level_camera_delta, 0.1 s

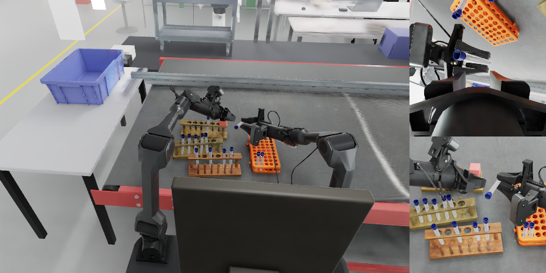R 174 720 992, -76 15 63, -9 94 -34, 11. L 104 664 953, 78 56 28, -54 37 76, 35. Camera 927, 0 63 78, 100 0 0

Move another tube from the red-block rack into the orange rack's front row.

R498504494481505515493 L497504509517510509501
